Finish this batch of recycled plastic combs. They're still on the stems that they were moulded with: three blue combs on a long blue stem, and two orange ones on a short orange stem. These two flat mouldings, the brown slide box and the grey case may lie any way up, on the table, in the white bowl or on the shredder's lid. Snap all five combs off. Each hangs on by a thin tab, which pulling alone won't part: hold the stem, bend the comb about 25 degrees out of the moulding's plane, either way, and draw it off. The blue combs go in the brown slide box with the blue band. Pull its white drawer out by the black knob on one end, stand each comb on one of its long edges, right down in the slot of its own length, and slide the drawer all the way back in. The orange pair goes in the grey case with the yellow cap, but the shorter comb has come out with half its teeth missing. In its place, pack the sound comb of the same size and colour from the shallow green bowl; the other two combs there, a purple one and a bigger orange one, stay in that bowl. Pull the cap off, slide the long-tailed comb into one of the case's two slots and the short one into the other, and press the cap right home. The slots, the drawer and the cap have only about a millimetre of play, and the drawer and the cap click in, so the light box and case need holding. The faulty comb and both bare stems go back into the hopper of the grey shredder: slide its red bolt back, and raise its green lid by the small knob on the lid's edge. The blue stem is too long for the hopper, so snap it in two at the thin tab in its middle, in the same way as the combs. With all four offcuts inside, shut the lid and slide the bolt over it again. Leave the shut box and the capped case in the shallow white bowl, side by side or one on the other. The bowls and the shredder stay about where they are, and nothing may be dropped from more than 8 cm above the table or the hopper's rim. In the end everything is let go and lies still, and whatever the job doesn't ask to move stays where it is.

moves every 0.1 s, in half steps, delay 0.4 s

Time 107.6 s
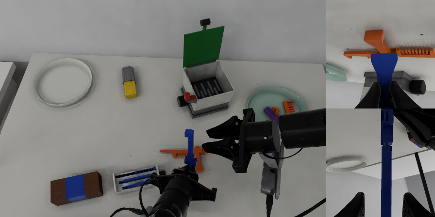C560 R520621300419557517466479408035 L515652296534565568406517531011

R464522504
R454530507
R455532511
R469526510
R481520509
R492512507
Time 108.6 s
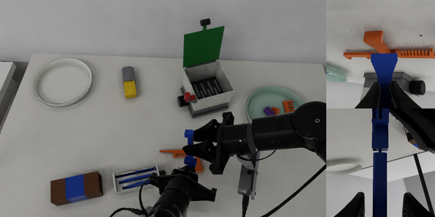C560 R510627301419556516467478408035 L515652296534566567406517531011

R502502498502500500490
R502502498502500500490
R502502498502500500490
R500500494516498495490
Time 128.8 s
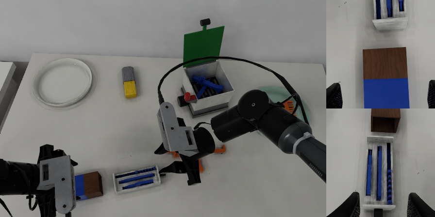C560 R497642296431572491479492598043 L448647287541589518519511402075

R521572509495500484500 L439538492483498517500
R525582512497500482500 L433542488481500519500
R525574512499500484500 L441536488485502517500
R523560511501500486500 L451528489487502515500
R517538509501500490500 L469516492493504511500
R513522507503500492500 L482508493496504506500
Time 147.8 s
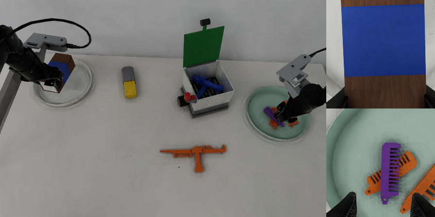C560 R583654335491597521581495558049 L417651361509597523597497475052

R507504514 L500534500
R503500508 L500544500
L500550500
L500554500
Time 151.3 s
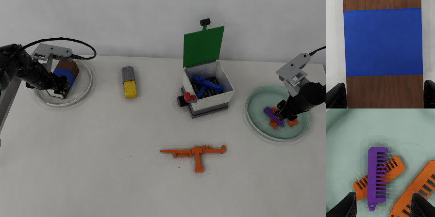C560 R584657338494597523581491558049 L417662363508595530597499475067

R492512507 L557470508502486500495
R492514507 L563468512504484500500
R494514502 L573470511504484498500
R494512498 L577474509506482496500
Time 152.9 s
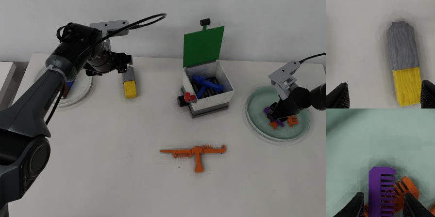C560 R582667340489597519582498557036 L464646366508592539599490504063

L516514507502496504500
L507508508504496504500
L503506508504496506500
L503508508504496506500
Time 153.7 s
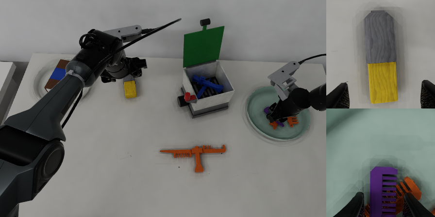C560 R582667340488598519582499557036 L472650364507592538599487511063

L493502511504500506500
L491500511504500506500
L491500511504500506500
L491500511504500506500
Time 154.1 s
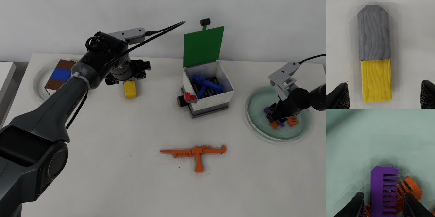C560 R582667340488598519582499557036 L474651364507592537598487513063

L493500511504500506500
L494500506
L496498504
L500500502
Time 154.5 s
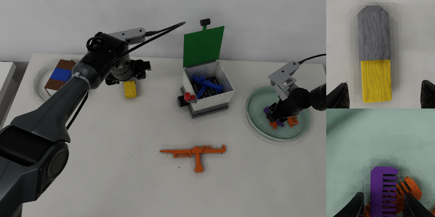C560 R582667340488598519582499557036 L474652364506592538598488513063

L500500500
hold
R500502500
hold
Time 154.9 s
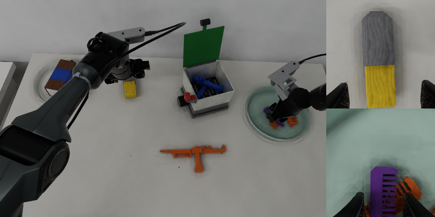C560 R582667340488598519582499557036 L473652365504592539599490513063

R500502500500500500464
R500502500500500500464
R500502500500500500480
R500502500500500500480
R500502500500500500480
R498490500500506500490 L497512518508498503500
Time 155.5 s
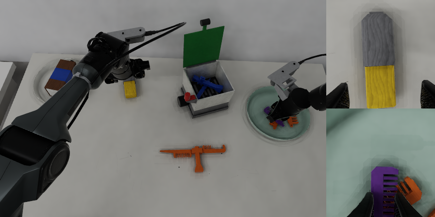C560 R582667340488598519582499557021 L473652365504592539599490513063

R496478502500512500490 L495524538515496509500
R488476507500530500490 L494536555521496513500
R483476509500544500490 L492542561525496514500
R481480513502554500490 L492532559525496512500
R481488515502558500490 L494522555523496511500
R481492517504560500490 L495506538517498509500
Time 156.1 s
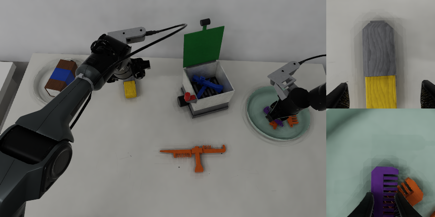C560 R581667340488598518585500553021 L473654368501590544599492513063

R485492519504562500490 L496498526512498505500
R487492519506560498490 L497490516508500503500
R489490519506558498490 L499486512506500502500
R493496518506546496490 L499484508
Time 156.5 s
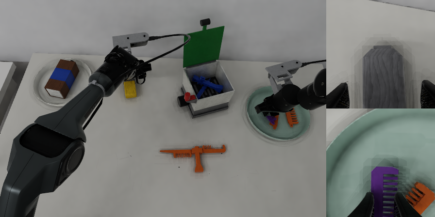C560 R576665341493598519596501527020 L472662377494584553599497515063

R499500518506536496490 L498486506
R505506518508520493490 L498486506
R511510515508508493490 L498486506
R513506515508500493490 L498492504
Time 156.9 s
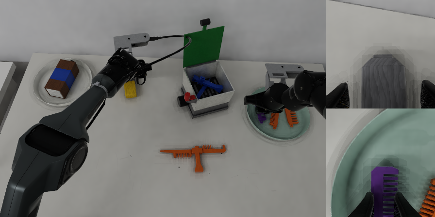C560 R571666343499598519600502493020 L471663378493583555599498515063

R513504513506498494490 L498500502
R515504509505498492490 L498514500
R515502509505498492490 L500524500
R513502509506498494490 L500536500
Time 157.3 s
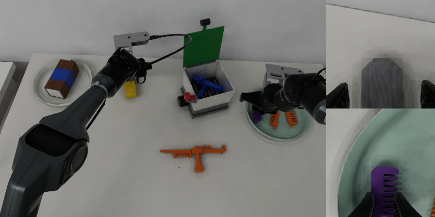C560 R570667343501598519598502481020 L471662379493582556599498515063

R513504507504498494490 L498544498
R513502507504498494490 L498534496
R512502505504498494490 L498520494
R508502503 L498510496
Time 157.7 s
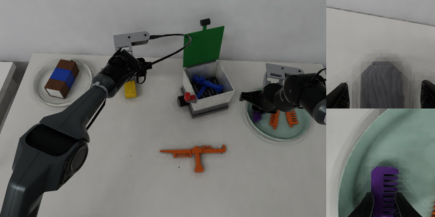C560 R570668344501598520598503480020 L472663380493581558599498515063

R506502500 L498506496
R504502498 L498506496
L498506496
L498504496
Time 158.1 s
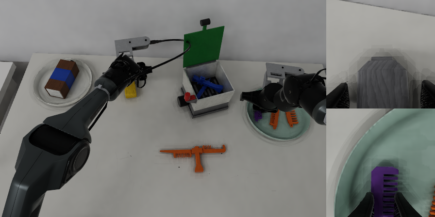C560 R571668345503598522598501481020 L471667380493582557599498515063

hold
hold
hold
hold
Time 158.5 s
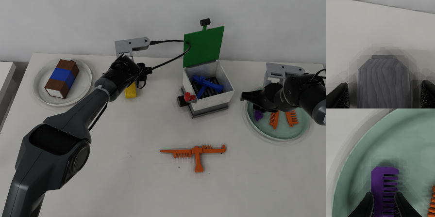C560 R571668345504597523598500482020 L471668379492582557599499515063

hold
R500502498498500500514 L500498500500500500460
R500500498498500500511 L500498500500500500460
R500500498498500500508 L500498500500500500460
L500498500500500500461
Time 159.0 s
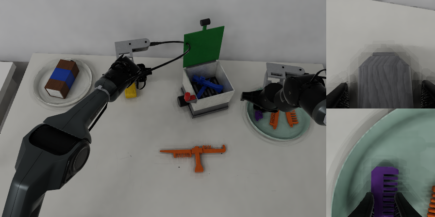C560 R572668345504597523598500482020 L471668379492582557599499515063

R498496504 L500498500500500500461
R498496506 L500498500500500500461
R498466502 L500476496
R498434500502500498500 L497452490500498500490
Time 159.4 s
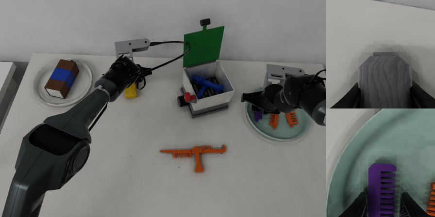C560 R572668344504598521598500481031 L471668379492582557599499515039

R501420490507502491527 L490446465496494498490
R501412484513502487527 L484452439492490497490
R499434490513502489514 L488476447492490497490
R499454484511500487500 L486496441494492498490
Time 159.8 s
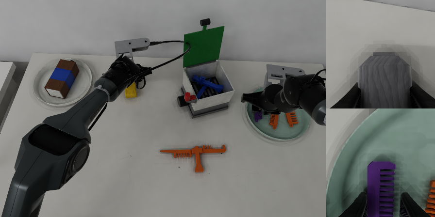C560 R572668344505598519598499481031 L471667379492582557599499515039

R501464478511500485500 L483508429494494500490
R500462474515502481500 L479512417494496502490
R499464486515500485500 L484508443
R493464490519498487500 L488516445500504502490
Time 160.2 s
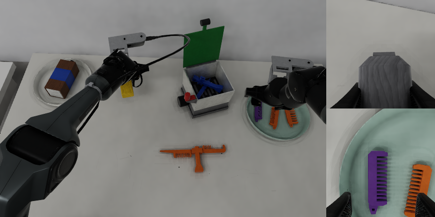C560 R572657342510597524598495480057 L469658372491583555598498519039

R491464489521496485500 L490530435500510502490
R489462487521496483500 L489540427498512502490
R481460487525494482500 L494544434498516502490
R473458488527492480500 L498544440496516502490
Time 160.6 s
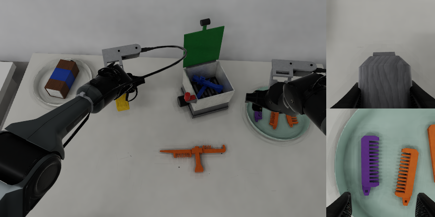C560 R572653336518594527597487480057 L466657360490584554598499520039

R459460489529486482500 L501538458496514502490
R449462489531484482500 L500534470496508504490
R437466492531480486500 L497528484496502504490
R431470494529480488500 L493526490494500504490
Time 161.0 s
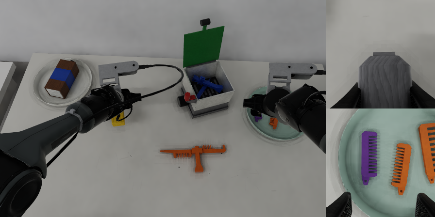C560 R570648332526590536596480480057 L465660349494583556599498512039

R426476497527480490500 L491526493492498503490
R424480495526480492500 L491526493492498505490
R426484495522482495500 L491526493492496505490
R429486495520482497500 L489528493492496503490
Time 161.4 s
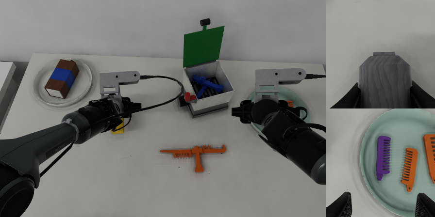C560 R561643329529581551596475485057 L466661345498582557600498506039

R431490493518484497500 L489528493492496503490
R429492489518484497500 L491524493494496502490
R429494487516486499500 L494524494
R429496485514486499500 L494526496
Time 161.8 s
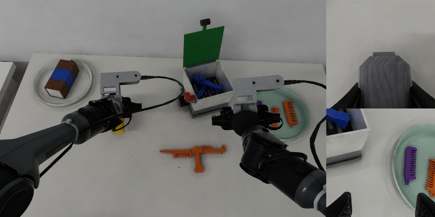C560 R548642327524574563596475492057 L466661345498582557600498505039

R433500484512488499500 L494528496
R437504484512490499500 L496530498
R439508480512492501500 L498524498
R438508478512492501500 L496518498
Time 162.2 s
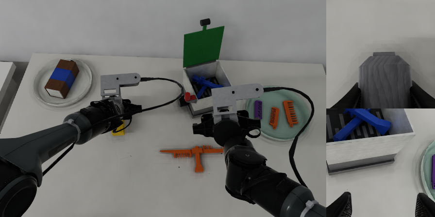C560 R535641324516569570598478499057 L466664344498583555600498507039

R438506476510492501500 L496514498
R438506474510494503500 L496510498
R442504472510496503500 L496510498498500502522
R446500473512498505500 L496510498498500504522
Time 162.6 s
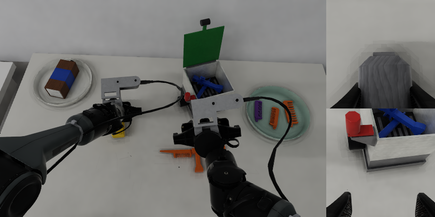C560 R522641320508567574598483505057 L466666344497583555600499507039

R450498471512500505500 L496508500490500503518
R452496469513502507500 L496506500484500501500
R454494467513506509500 L498500502472500500500
R456490467513508511500 L496496504462498499500
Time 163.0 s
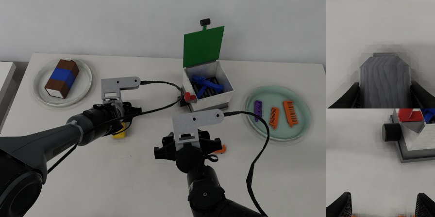C560 R510644313500566575599489510057 L466667344497583555600498507049

R451488485513508507500 L496496502454500497500
R446486504512508505500 L500496500451500493500
R442486532512508499500 L502496498455500493500
R443490548512508497500 L504494496459500493500
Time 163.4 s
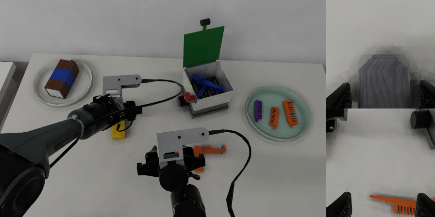C560 R500646305493566575599497512057 L466667345497588547600500507059

R446494558512508493500 L504496494472500494500
R446496562511506491500 L505494492482500495500
R467490552511506491500 L508494493490500497500
R473490550512506493500 L508494495496500496500
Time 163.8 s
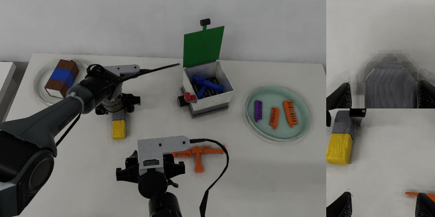C560 R488647304490565576599504511057 L465667346497597523600501507059

R475488550512506493500 L508494497
R473486550512506495500 L508494497
R487482539512506493500 L506494498
R492478533510506495500 L502494498
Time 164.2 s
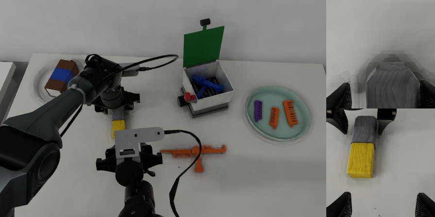C560 R477651310490565576599503510057 L464667345498599514600501507059

R494476532510506495500 L500494500
R494472532512504495500 L500494502
R496472530512504495500 L500494500
R500470528512504497500 L500496500
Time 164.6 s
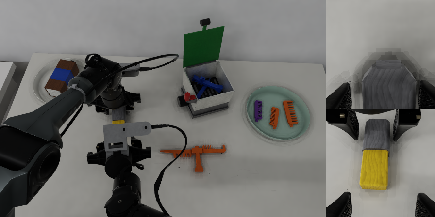C560 R471655315491565576599502510057 L465667345499599513600500507059

R500468526512504497500
R500468526512504497500
R498466526512504497500
R502464524510504497500
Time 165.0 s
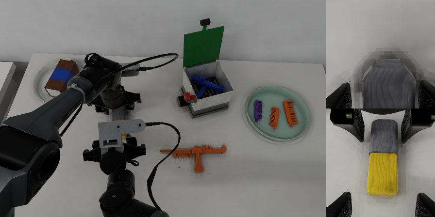C560 R468657317491565576600502510057 L465667345499599513600500507059

R507462522510504497500
R511460519512504497500
R511458517512504497500
R511458517512504497500
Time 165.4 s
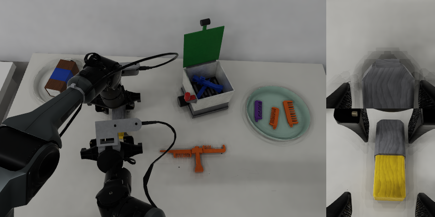C560 R466658319491565576599502510057 L465667345499599513600500507059

R509456517512504497500
R507462514512502499500
R505470510508500499500
R502480506
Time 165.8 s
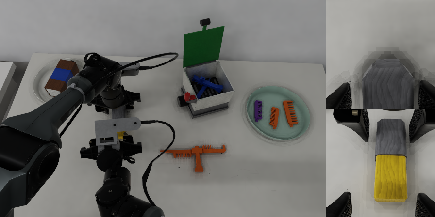C560 R466659320492565575600501509057 L465667345499599513600500507059

R502488502
R502496500
hold
hold
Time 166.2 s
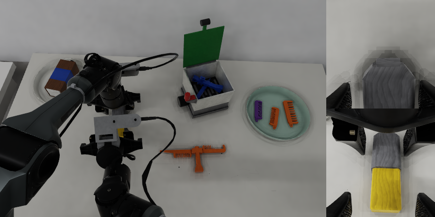C560 R467655321493562578600500509057 L465667345499599513600500507059

hold
hold
hold
R500522506504502500500 L502502504
